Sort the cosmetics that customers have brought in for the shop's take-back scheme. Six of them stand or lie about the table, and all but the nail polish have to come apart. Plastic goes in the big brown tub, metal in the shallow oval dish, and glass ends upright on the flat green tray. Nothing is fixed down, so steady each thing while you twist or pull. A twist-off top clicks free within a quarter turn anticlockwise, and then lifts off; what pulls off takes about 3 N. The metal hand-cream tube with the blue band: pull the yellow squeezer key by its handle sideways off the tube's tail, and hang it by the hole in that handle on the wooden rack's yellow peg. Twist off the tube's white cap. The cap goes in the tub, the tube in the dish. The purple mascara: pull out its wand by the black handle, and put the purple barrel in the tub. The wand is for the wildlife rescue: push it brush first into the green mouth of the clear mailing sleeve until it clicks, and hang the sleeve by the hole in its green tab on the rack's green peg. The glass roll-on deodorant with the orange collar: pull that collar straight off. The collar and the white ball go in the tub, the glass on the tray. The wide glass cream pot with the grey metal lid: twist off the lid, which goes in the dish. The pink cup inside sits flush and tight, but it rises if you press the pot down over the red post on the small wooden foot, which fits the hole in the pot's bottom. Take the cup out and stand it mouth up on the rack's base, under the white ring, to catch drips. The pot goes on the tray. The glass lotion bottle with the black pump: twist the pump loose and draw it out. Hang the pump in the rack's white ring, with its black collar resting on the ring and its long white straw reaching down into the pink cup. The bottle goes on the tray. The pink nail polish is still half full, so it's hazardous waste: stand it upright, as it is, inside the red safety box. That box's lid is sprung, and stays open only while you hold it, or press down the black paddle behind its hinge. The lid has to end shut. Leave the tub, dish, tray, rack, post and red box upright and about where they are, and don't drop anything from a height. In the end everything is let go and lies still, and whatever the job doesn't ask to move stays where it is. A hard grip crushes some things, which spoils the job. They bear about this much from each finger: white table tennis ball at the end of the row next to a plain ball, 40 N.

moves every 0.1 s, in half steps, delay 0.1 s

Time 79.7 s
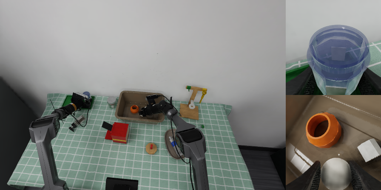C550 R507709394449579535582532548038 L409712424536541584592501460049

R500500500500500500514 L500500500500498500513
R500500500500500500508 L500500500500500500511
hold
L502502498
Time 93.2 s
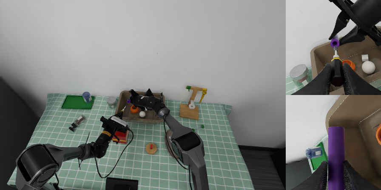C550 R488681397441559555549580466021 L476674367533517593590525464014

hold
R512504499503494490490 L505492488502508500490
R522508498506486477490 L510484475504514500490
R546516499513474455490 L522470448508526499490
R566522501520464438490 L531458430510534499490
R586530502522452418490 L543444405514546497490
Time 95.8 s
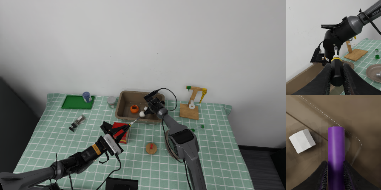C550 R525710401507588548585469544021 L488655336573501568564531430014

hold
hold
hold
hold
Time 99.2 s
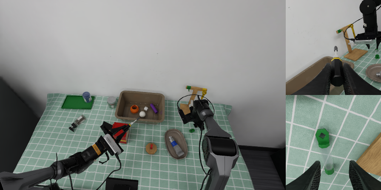C550 R585702368519597513470493595038 L488655336574501568564531430014

R519506489488488497500
R509502491492496499500
R507500491494500500500
R505502492
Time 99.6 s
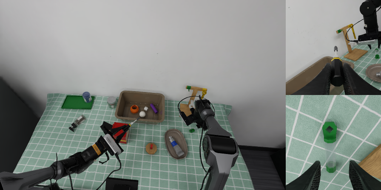C550 R587703368520597511463497593038 L488655336574501568564531430014

R505502490
R505502492
R504500496
hold
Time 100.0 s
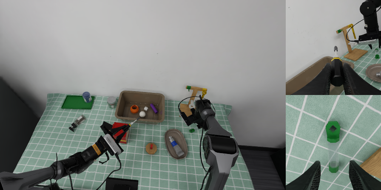C550 R588703367520598509463499593038 L488655336574501568564531430014

hold
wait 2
R502516500
R504532502
R508552503
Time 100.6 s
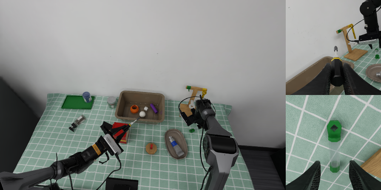C550 R589704367520598508464500593038 L488655336574501568564531430014

R510568505
R511562507
R511552507
R508530505
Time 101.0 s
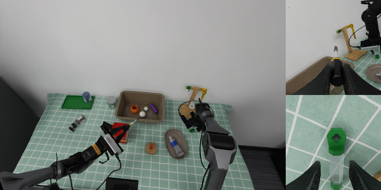C550 R590713367519598506463501593038 L488655336574501568564531430014

R506514504
R502506502
R502504502
R502504502
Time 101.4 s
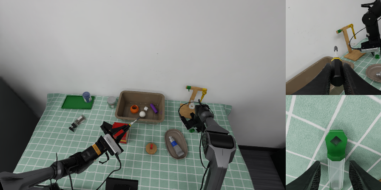C550 R590716367519598507463501593038 L488655336574501568564531430014

R502504502
hold
hold
hold
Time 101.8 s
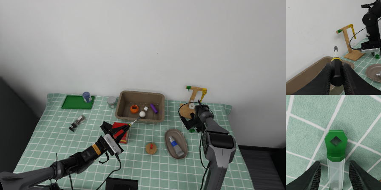C550 R591716367520598508463500593038 L488655336574501568564531430014

hold
hold
R500500500498500500461
R500500500498498500461
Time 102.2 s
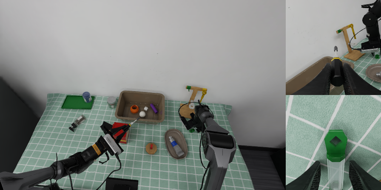C550 R591716367520598508463500593031 L488655336574501568564531430014

R500500500498498500476
R500498500500500500482
R500498500500500500482
R500498502500500500482
R500480500
R500460500
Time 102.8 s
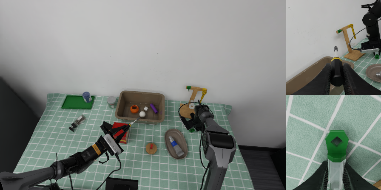C550 R591716367520598508463500593019 L488655336574501568564531430014

R488434497502508506490
R477410494505518512490
R445410490508544530490
R421420486511568545490
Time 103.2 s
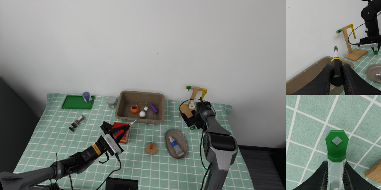C550 R589707367517598508468498595019 L488655336574501568564531430014

R394432481510590559490
R382434480509602568490
R376434481501606572490
R374432481495606575490
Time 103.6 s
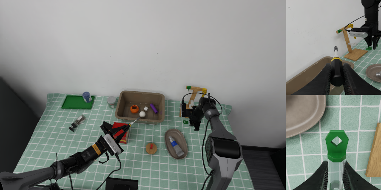C550 R575696366492599512517489598019 L488655336574501568564531430014

R377428485489604577490
R377426487484602579490
R375420491478598584490
R377416495474596586490
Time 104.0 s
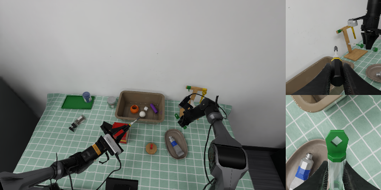C550 R557686364463591519569513571019 L488655336574501568564531430014

R378412499470592586490
R380408502466590587490
R384404506460586589490
R388402506456584593490
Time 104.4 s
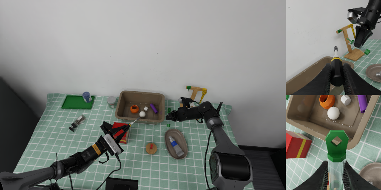C550 R539674363438572531579557523019 L488655336574501568564531430014

R400406507458574587490 L509500509
R412412506460566581490 L519500517
R434430505468550562490 L524498522
R452444501475536548490 L524498522
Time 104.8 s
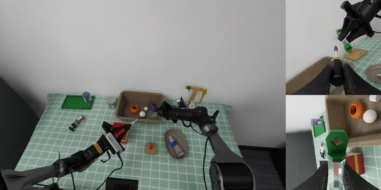C550 R524662364426551544546586479019 L490655338574501568564532430014

R472464500486522529490 L515498515
R486478499495510514490 L507498508
R494486498500504506490 L500496502
R496488496 L500494502
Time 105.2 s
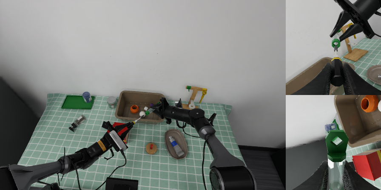C550 R520658365425544549530589466019 L493656340574502567563532429014

R496490496 L500494502
R496490496 L498494502
R496490496 L498496502
R498494498
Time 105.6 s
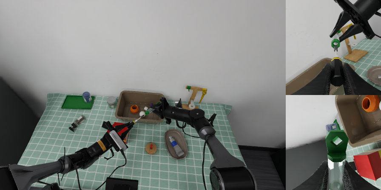C550 R520657364425543550528590466019 L493655340574501567563532430014

hold
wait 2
L500500502
L502498502
L504498506
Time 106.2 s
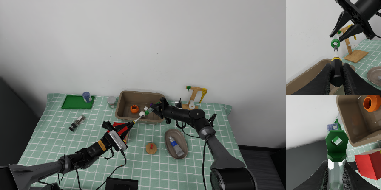C550 R519657364425542550528590467019 L493655340574501567564532430014

L506500506
L508502505
L511502507
L511500507
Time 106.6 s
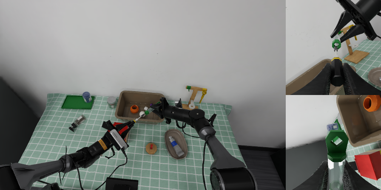C550 R519657364425542550528590467019 L494655341574501568564531430014

L511500507
L511500507
L513500507
L517500511
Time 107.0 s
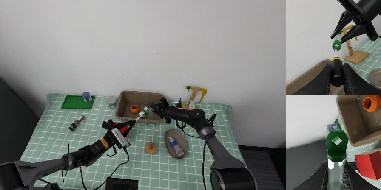C550 R519657364425542550528590467019 L495655343574501568564531430014

L521500515
L525500520
L532498526
L534498530
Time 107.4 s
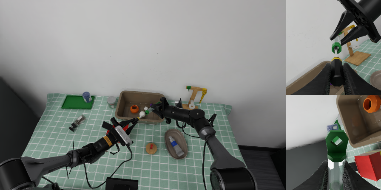C550 R520657365425542551528590467019 L499655346574501568564531430014

L536498530502502500490
L534500528
L532502526
L525500520
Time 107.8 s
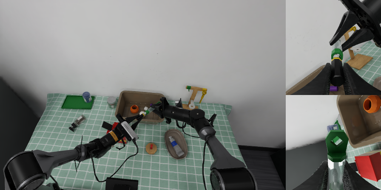C550 R520657365425542551528590467019 L504655351574500568564531430014

R498500496 L523498518
R498500496 L517498513
R496500496 L513498511
R491500493 L508498505
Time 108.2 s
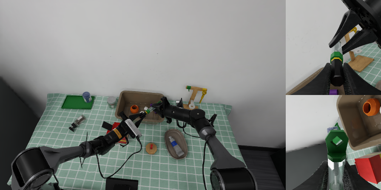C550 R521657366426542553528590467019 L507655354574500567564532430014

R489500491 L506498504
R487500489 L506498504
R487500491 L506498504
R487500491 L504498502
R487500489 L504498502
R487500489 L504498502
R487500491 L504498502
R487500489 L504498502500500500516
R487500489 L504498502500500500516
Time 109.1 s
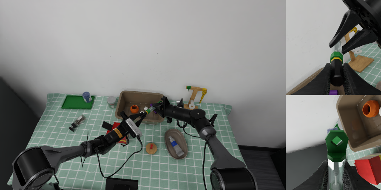C550 R521657366427542553528590467019 L508655354574500567564532430015

R487500491 L504498502500500502513
R504500502
R513500511500506500490 L500504498
R513500511500506500490 L500504498
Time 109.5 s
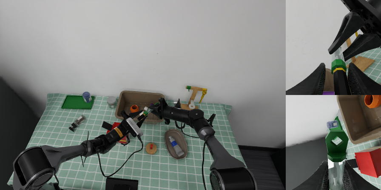C550 R518657363423542549528590467019 L508655355574500567564532430029

R511500509500506500490 L487502487
R511500509 L474500474
R509500509 L453504461
R506500506 L438504452
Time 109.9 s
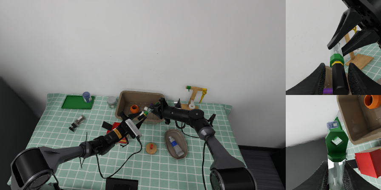C550 R518657363424542549528590467019 L506656353574502567563532430029

R520510501505502490490 L432512481496498498513
R534522496509498479490 L433520511494494496513
R563540506521500456490 L432532555488492497518
R585552516530504436490 L430542583484490497512
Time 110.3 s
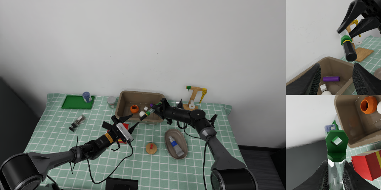C550 R522658364427545551533589469019 L496659351572504569565530430044

R607556539540514419490 L425554608478490500519
R618554558544520411490 L424556618476492500514
R625548571547524404490 L418554618474496500520
R626540575547524402490 L412558614472498500514
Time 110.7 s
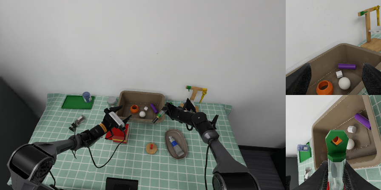C550 R539666370454559567566573481019 L483667369567512573570522432068

R626536575545522401490 L401562607472500498518
R626536575543522401490 L395564602472500498511
R619532574539520405490 L388570590476500496506
R612526574540518409490 L387570578481498493500
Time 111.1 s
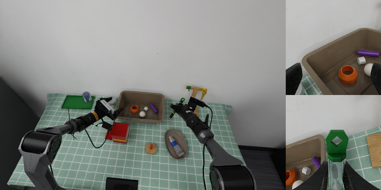C550 R557671380490555583590540484019 L469676386565521573572513432088

R579518571529512432490 L398592559486500495500
R553514568521506454490 L407608545490502497500
R529508564510502475490 L432614533490504499500
R518502561507500487490 L452610527492504499500
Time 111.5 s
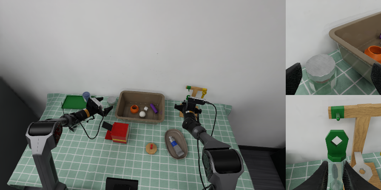C550 R572677392517539590598504480019 L449693399564527572574503433089

R510500551505498492490 L475584522496504500500
R507502542504498494490 L487560519498506500500
R504500528 L495528510
R501500516 L500508502
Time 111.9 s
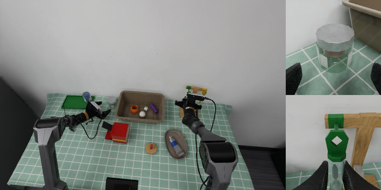C550 R574678400519537591598502479019 L445708404565531570573501432089

R499498508
R496500506 L498498496
R496500506 L498498496
R496500506 L498498496
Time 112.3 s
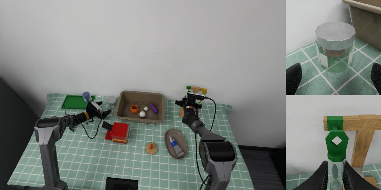C550 R575678400519536591598501479019 L445709404565531569572501431089

R496500504
hold
hold
hold
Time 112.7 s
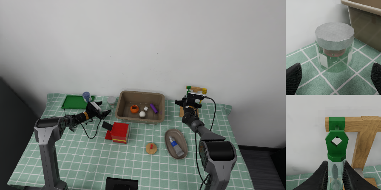C550 R574678401518536591598500480019 L445708403566530569572501430089

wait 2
R500500500
R502498502
R502500504
R504500506
R506502506
R506502506
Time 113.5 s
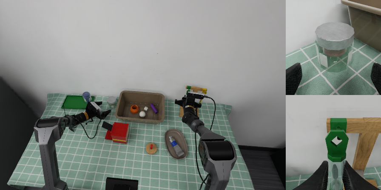C550 R574678402518536592598500481019 L445708403566530569572501431089

R504502506
R504502506
R506502506
R507502508
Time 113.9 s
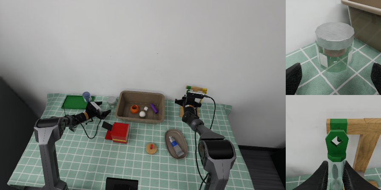C550 R574678403518536592598500481019 L445708403566530569572501431089

R506502506
R504502506
R504500502
R504500502
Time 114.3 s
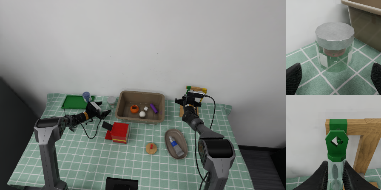C550 R575679404518536592598500481019 L445708403566530569572501431089

R504500500
R504500500
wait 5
R502502504
R503502508
R503502512
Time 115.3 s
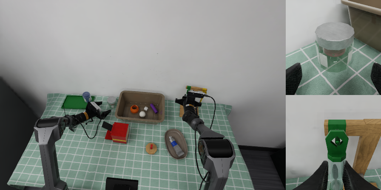C550 R575679404518536591598500481019 L445708403566530569572501431089

R503504514
R503504514
R503504512
R502502506
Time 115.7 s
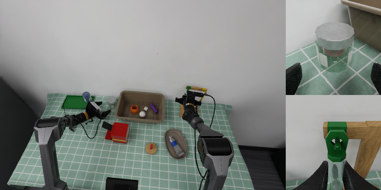C550 R576679407518536591598500481019 L445708403566530569572501431089

hold
hold
hold
R500500500500500502516
R500500500500500502516
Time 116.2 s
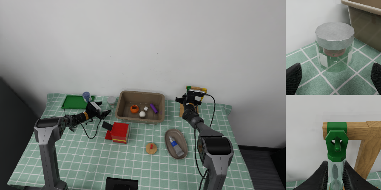C550 R576679407518536591598500481020 L445708403566530569572501431089

R500500500500500502513
hold
hold
hold
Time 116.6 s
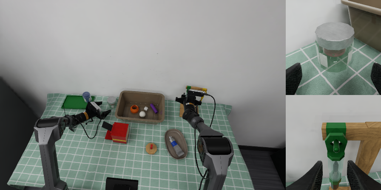C550 R576679407518536591598500480033 L445708403566530569572501431089

hold
R497496490 L513506515
R495494480 L526512530
R493488462 L542518549498498500500
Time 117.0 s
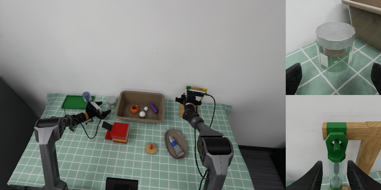C550 R576679407518536591598500481033 L445709404566530569572501430089

R489482451 L554522558
R487478451 L550520555
R489476453 L539518545
R490480469 L522510529
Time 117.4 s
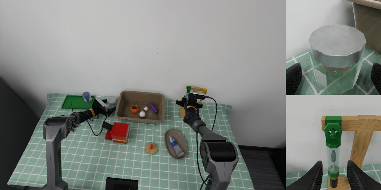C550 R575678400518538591598500481033 L452713412566530568572501430089

R493486482 L511504517
R496490494 L505500510
R498492496 L503498508
R498492496 L502498506
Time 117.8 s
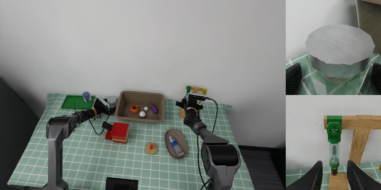C550 R575676397518538591598500481033 L454714414566531568572500430089

R498494496 L502498506
R498496498 L504498506
L504498504
hold
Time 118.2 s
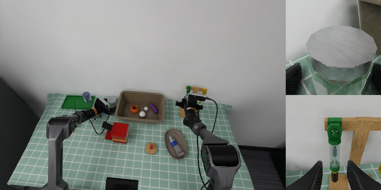C550 R574676397518536591598500480033 L454714415565531569573501431089

hold
hold
hold
hold
